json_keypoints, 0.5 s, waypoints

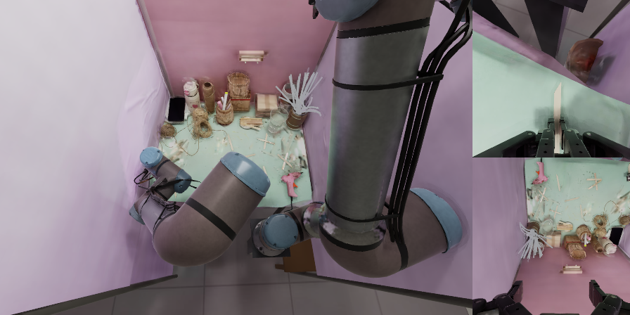R 384 -233 724, 48 0 -88, 1 100 1, 88. L 247 272 13, 0 -1 -100, -34 94 -1, 9. Camera -91 3 999, 44 -4 -90, -3 -100 2
{"right": {"points": [326.7, -233.2, 829.3, 383.7, -286.8, 723.6, 385.3, -179.3, 724.6]}, "left": {"points": [247.8, 273.1, 133.0, 242.6, 285.8, 12.9, 252.4, 258.7, 13.1]}}

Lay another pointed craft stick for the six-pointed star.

{"left": {"points": [247.6, 272.6, 158.9, 242.5, 285.5, 38.9, 252.2, 258.8, 39.0]}}
